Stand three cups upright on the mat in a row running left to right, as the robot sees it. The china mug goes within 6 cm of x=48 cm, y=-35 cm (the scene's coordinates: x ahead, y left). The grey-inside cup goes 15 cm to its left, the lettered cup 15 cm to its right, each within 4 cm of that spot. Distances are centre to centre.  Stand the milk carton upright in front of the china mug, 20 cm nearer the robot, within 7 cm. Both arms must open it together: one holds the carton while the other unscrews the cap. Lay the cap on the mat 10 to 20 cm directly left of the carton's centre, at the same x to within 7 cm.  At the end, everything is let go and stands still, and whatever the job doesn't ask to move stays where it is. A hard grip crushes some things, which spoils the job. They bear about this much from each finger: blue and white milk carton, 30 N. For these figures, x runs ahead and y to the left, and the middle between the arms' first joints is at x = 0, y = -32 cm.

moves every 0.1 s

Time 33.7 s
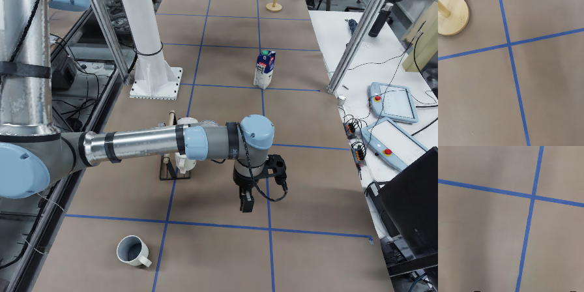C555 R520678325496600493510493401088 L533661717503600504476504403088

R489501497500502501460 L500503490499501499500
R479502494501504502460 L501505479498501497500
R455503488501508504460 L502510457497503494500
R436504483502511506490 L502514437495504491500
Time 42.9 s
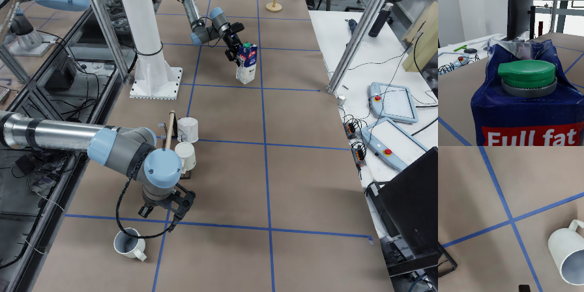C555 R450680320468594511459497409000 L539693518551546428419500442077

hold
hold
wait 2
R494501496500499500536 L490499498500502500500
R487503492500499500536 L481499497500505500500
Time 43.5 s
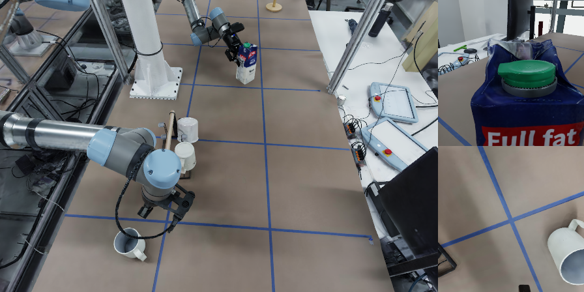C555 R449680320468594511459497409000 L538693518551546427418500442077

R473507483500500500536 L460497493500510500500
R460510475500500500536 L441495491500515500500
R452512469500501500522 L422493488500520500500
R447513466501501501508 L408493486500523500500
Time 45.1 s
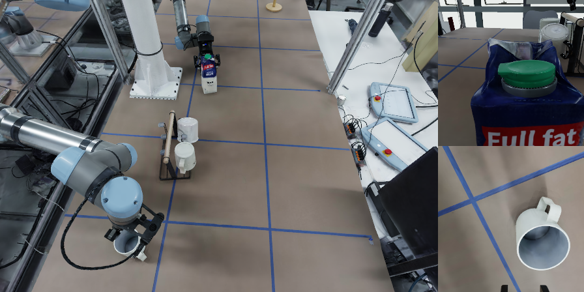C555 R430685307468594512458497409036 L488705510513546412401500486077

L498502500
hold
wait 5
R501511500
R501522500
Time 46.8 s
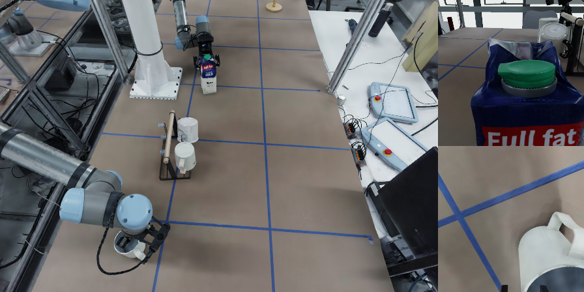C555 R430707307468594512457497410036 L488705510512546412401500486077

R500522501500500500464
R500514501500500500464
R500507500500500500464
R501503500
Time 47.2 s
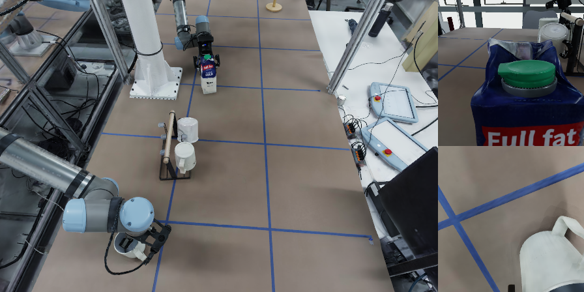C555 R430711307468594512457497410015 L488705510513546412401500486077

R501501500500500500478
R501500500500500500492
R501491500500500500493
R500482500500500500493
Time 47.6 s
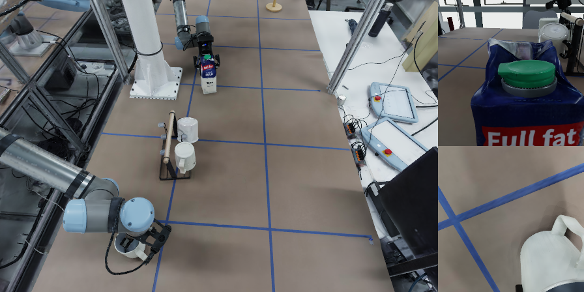C555 R430712307468594512457497410007 L488705510513546412401500486077

R500468500500500500493
R499457500
R498456499
R498459500
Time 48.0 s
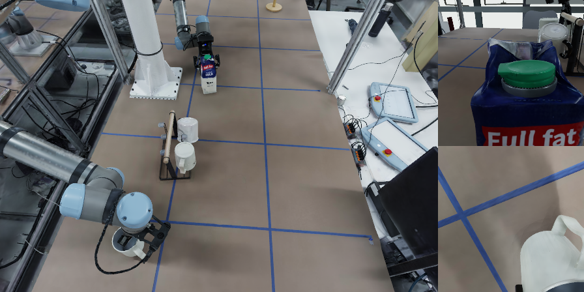C555 R431703307468594512457497410007 L488705510513546412401500486077

R497470500
R497480500
R497489500
R498494500
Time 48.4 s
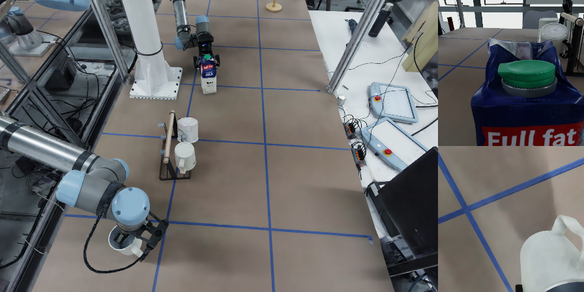C555 R431698307468594512457497410007 L488705510513546412401500486077

R498496500
R498498500
R499498500
hold
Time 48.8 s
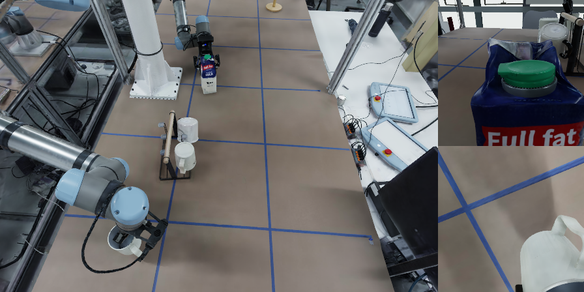C555 R430697307468594512457497410007 L488705510513546412401500486077

hold
hold
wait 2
R507494505
R514487509
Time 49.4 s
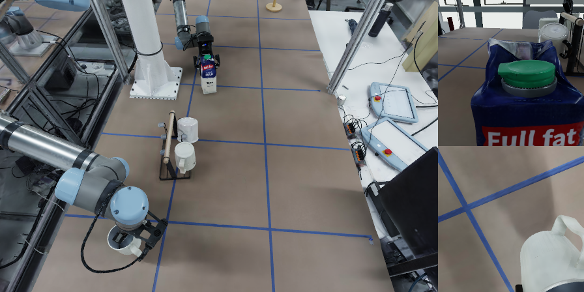C555 R430696307468594512457497410007 L488705510513546412401500486077

R528473520500499499493
R542460529
R553451542500498499493
R560446553500497499493
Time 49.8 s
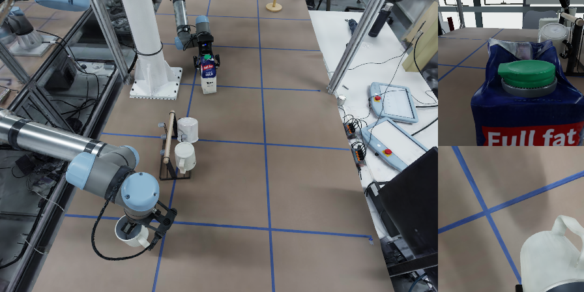C555 R439688313468594512458497409007 L488705510513546412401500486077

R563446564500497499493
R564447572500497499493
R563452579500497500493
R561456584500497500493
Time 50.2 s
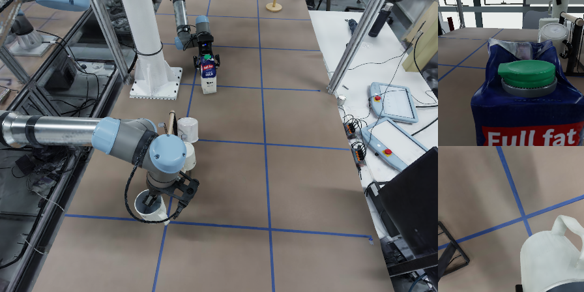C555 R454676329469594511460497408007 L488705510513546412401500486077

R559461589500497500493
R557465592500497500493
R555469595500497500493
R554472597501497499493
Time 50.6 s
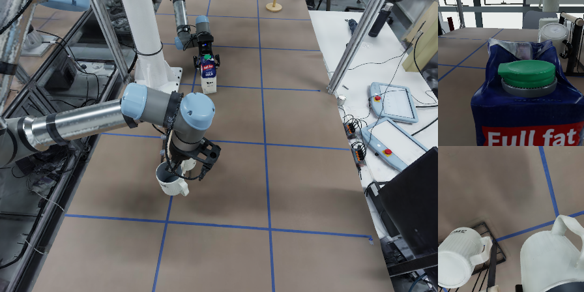C555 R468667351468594510462497407007 L488705510513546412401500486077

R552476599501497499493
R551479601501497499493
R549482603501497500493
R548484604500497500493
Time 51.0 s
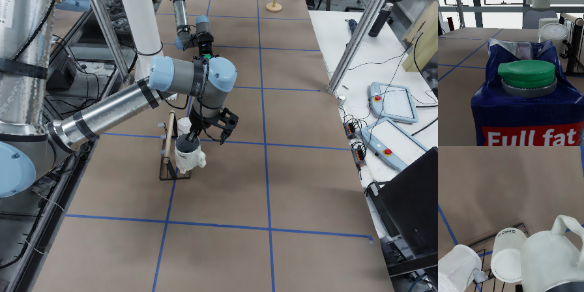C555 R481662374469594510465498407007 L488705510513546412401500486077

R546487605
R545489606500497500493
R544492606500497499493
R543494606500497499493
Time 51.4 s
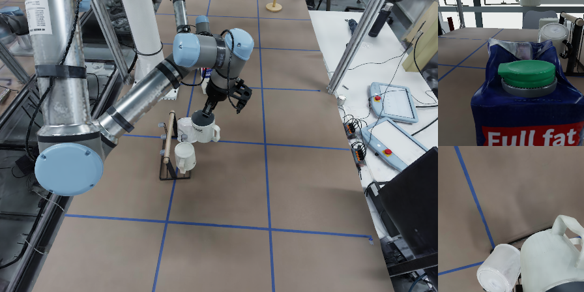C555 R492659399469595509467498406007 L488705510513546412401500486077

R542496607500497499493
R541498608
R539501608501497500493
R538503609
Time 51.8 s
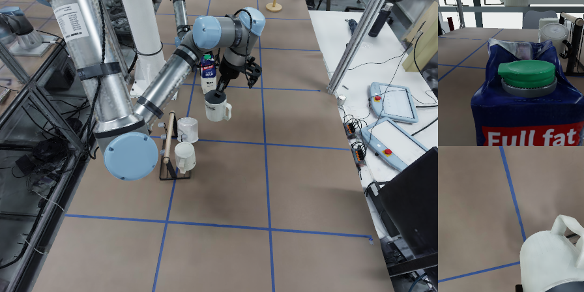C555 R500659421469595508469498405007 L488705510513546412401500486077

R537505609501497500493
R537507609500497500493
R536509610500497500493
R535511610500497500493
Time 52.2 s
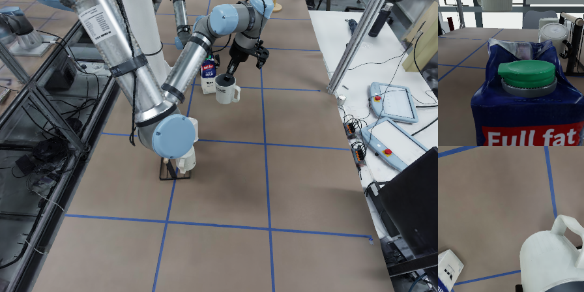C555 R511660450469595508471498404007 L488705510513546412401500486077

R533514610
R532516610500497499493
R531519610
R530521610
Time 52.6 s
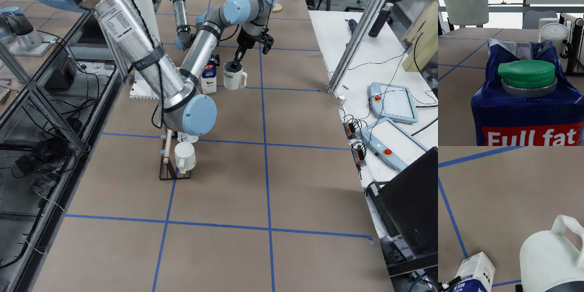C555 R519664476469595507473498404007 L488705510513546412401500486077

R529525609
R528527609
R526531608
R524534608
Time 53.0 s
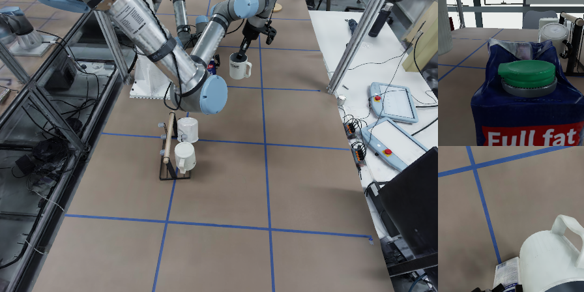C555 R526671501469595507474498403007 L488705510513546412401500486077

R522539606
R520542605
R518548603
R516552601
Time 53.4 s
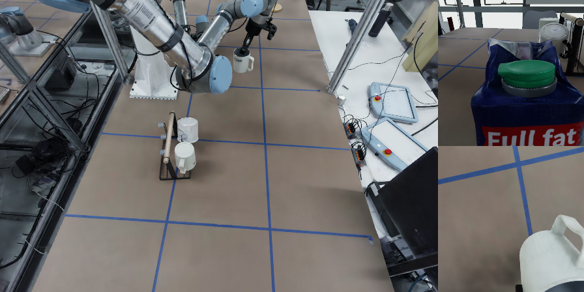C555 R531681526469595506474498403007 L488705510513546412401500486077

R512557596
R509561591
R506558575
R503554561
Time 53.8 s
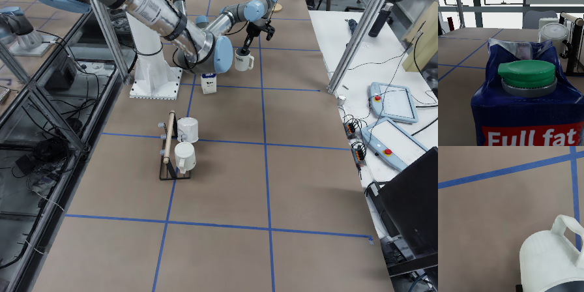C555 R534695547469595506474498403007 L488705510513546412401500486077

R501547543
R499540529
R499534518
R498530512
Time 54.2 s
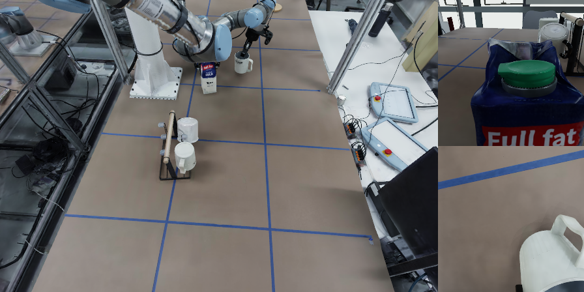C555 R535706555469595506474498403007 L488705510513546412401500486077

R498521507
R498513505
R498507504
R498503504
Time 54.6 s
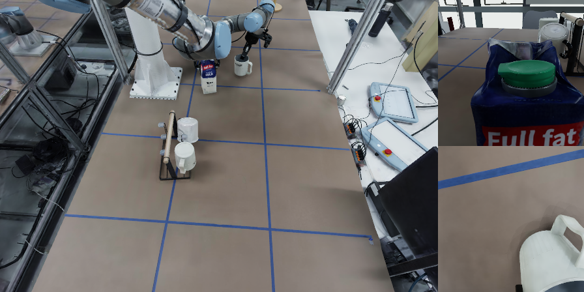C555 R534710555469595506474498403007 L488705510513546412401500486077

R498500504
R499499503
R499499502
hold
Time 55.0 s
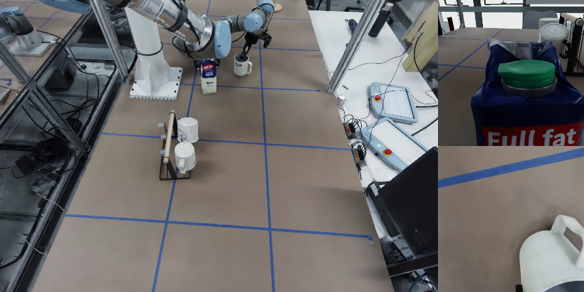C555 R534711556469595507474498403007 L488705510513546412401500486077

hold
hold
hold
R500499500500500500537
R500500500500500500537
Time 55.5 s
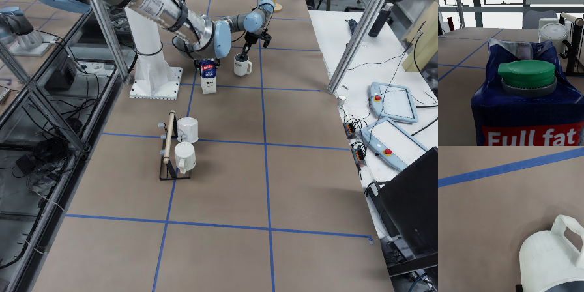C555 R534710556469595507474498403007 L488705510513546412401500486077

R500500500500500500537
R500500499500500500537
R500500499500500500525
R500500499500500500511
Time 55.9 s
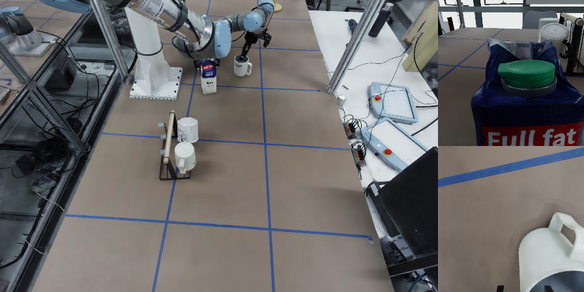C555 R534710557470595507474499403044 L488705510513546412401500486077

hold
R500502498
R501502498
R501502499
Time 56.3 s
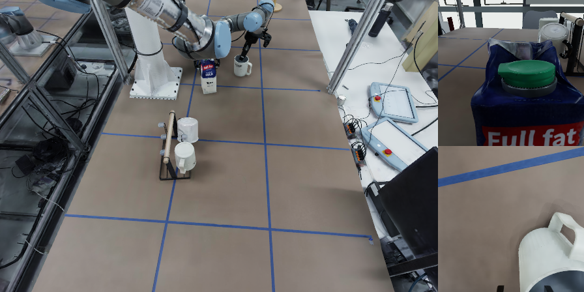C555 R534710557470595507474498403044 L488705510513546412401500486077

hold
hold
hold
hold
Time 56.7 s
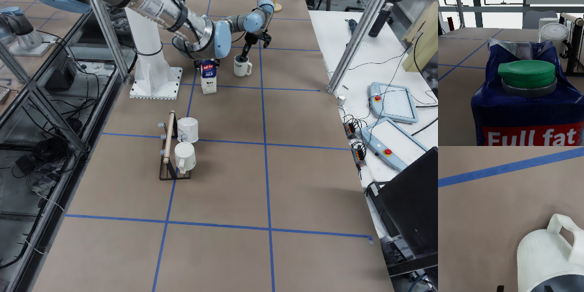C555 R534711556469595506474498403044 L488705510513546412401500486077

R500498501
R500486502
R500476502
R498458499500504502500
R497445493499508503500
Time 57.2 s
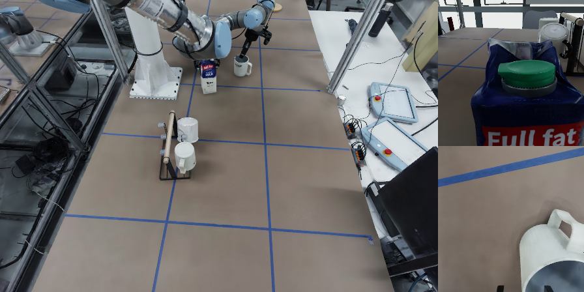C555 R534705557469595507474499404044 L488705510513546412401500486077

R492437484497518506500
R487431477496527508500
R477425466493537510500
R468421456491545511500
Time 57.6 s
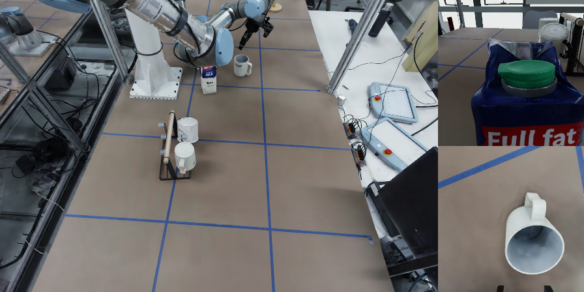C555 R531689553465593511455494411044 L488705510513546412401500486077

R457423447489551509500
R449425441487554507500
R440433436486556503500
R434439433485557499500
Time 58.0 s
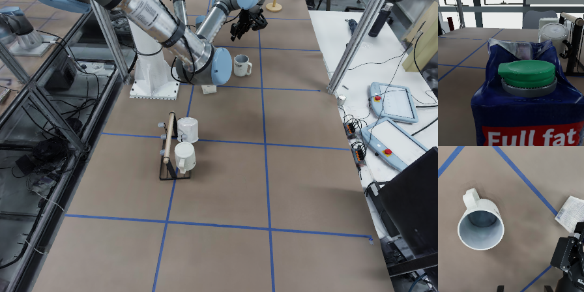C555 R520671540466593517423483439044 L488705510513546412401500486077

R428451431485558495500
R423461431486558492500
R422478436487556489500
R425490441489554486500
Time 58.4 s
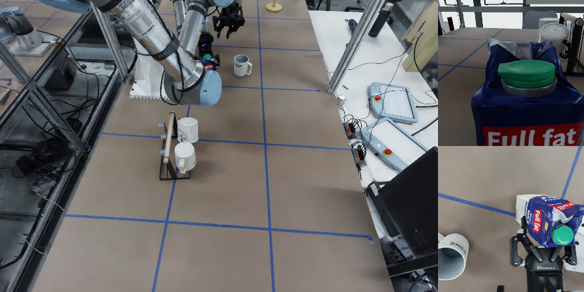C555 R503661525480596518403483484044 L488705510513546412401500486077

R437500453491545487500
R449505463494536488500
R466505475496524492500
R479504484498515495500
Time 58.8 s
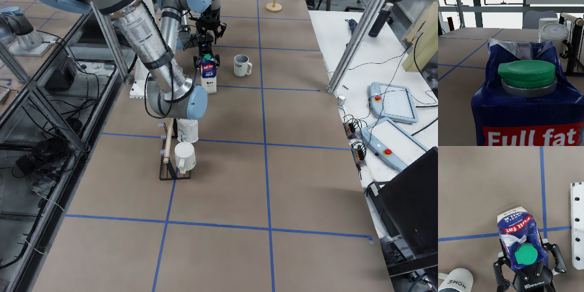C555 R490661515496599516402493516044 L488705510513546412401500486077

R488503491499508497500
R493502495499504499500
R496502497
R497502498
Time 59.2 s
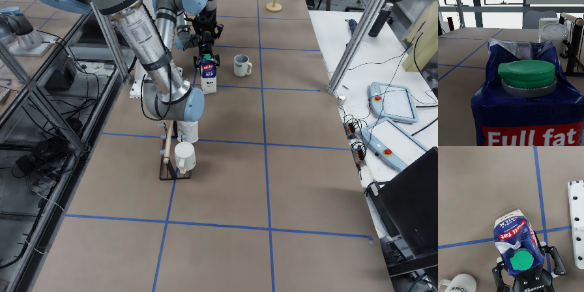C555 R488661514498599515402495521044 L488705510513546412401500486077

R498501498
R499501499
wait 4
R500508500
R500517501
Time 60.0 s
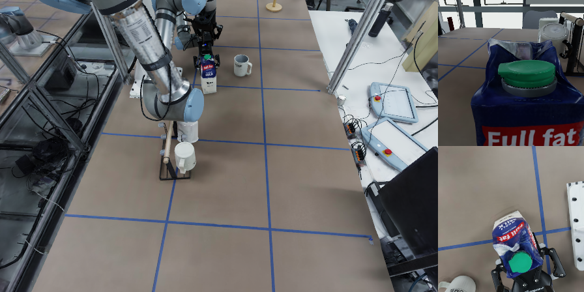C555 R488662514498599515402495521044 L488705510513546412401500486077

R499530502
R498541502
R498544503
R498544503
